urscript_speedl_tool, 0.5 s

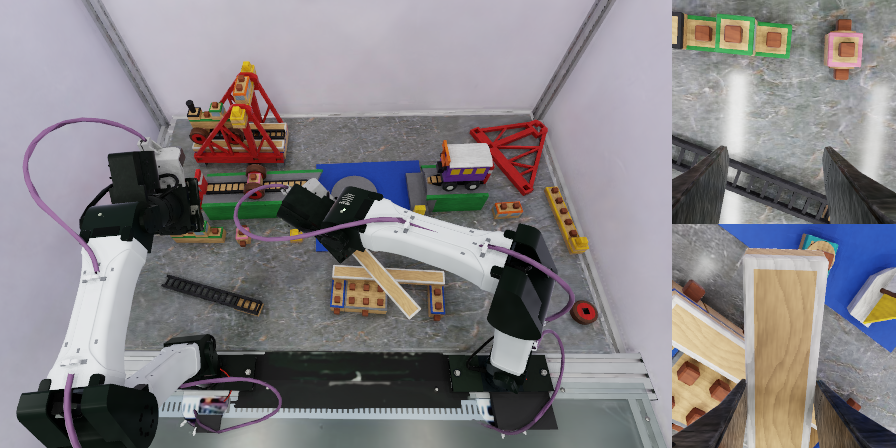R 6 694 349, -1 85 52, 75 -34 57, 31. L -323 649 382, -4 77 64, 100 0 6, 45. Camera 850, -3 87 49, 100 3 0

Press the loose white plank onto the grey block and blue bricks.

speedl(in_tool([-0.076, -0.048, 0.011, 0.48, -0.06, -0.54]), a=5) # right
rq_move(202) # right
speedl(in_tool([0.002, -0.002, 0.002, 0.00, 0.00, -0.01]), a=5) # left
rq_move(121) # left
